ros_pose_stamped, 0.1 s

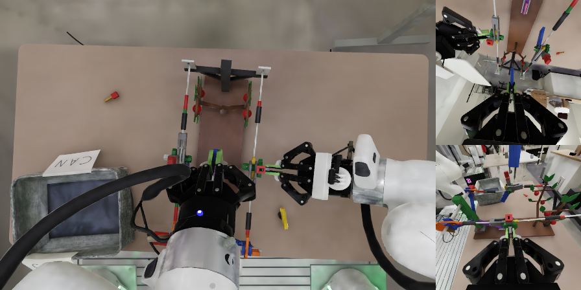R 415 -109 206, 9 86 -50, 100 -9 3, 10. L 443 6 367, 61 -7 -79, -3 99 -12, 8. Camera 455 -8 852, 2 2 -100, -1 -100 -2
right_pose: {position: {x: 0.4154, y: -0.1093, z: 0.2057}, orientation: {x: -0.635, y: -0.588, z: -0.378, w: 0.330}}
right_gripper: {position: 0.0099}
left_pose: {position: {x: 0.4432, y: 0.0063, z: 0.3669}, orientation: {x: -0.034, y: 0.946, z: -0.050, w: 0.320}}
left_gripper: {position: 0.0079}

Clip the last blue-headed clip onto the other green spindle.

right_pose: {position: {x: 0.4156, y: -0.1093, z: 0.2057}, orientation: {x: -0.634, y: -0.588, z: -0.378, w: 0.330}}
right_gripper: {position: 0.0002}
left_pose: {position: {x: 0.4299, y: -0.0135, z: 0.3533}, orientation: {x: -0.015, y: 0.938, z: -0.042, w: 0.344}}
left_gripper: {position: 0.0005}
